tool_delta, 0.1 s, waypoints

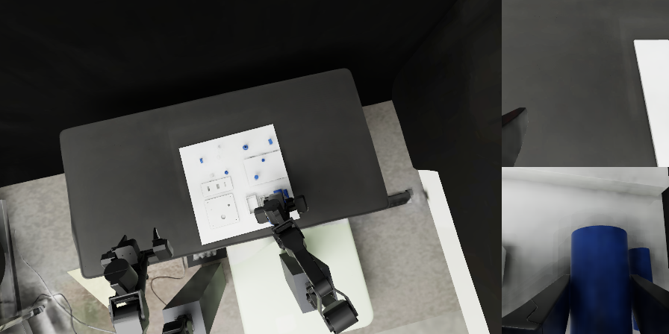R 107 1173 46, 0 81 59, 94 -20 27, 30. L -328 935 -71, -18 65 74, 97 -1 24, 86. Camera 1203, 0 99 14, 100 0 0

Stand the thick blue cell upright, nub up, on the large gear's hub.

R500500497500500499495 L500500500500500500501
